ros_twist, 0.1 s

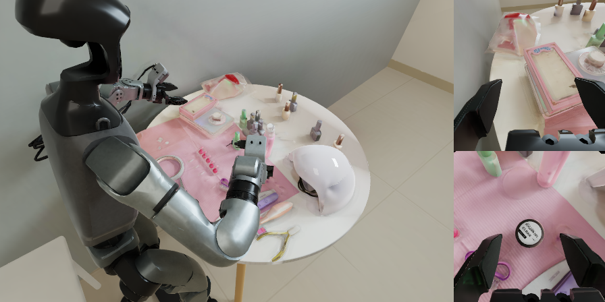R 301 -128 47, 48 42 -77, 66 -75 0, 64. L 307 248 84, 89 -16 -42, -17 -98 1, 81. Camera -37 -431 626, 42 52 -74, 78 -63 0

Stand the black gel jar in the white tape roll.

right_twist: {linear: {x: 0.008, y: 0.011, z: -0.037}, angular: {x: 0.00, y: 0.00, z: 0.00}}
right_gripper: {position: 0.052}
left_twist: {linear: {x: 0.000, y: 0.000, z: 0.000}, angular: {x: 0.00, y: 0.00, z: 0.00}}
left_gripper: {position: 0.082}
